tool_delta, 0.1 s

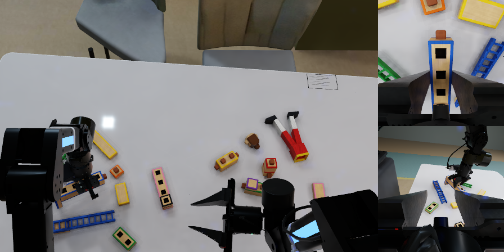R 19 779 227, -98 18 12, 10 -11 99, 46. L -288 964 373, -14 99 -9, 49 -1 -87, 31. Camera 1023, 1 86 50, 100 -1 0

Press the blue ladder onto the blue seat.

R500500500500500500501 L500500500500500500469
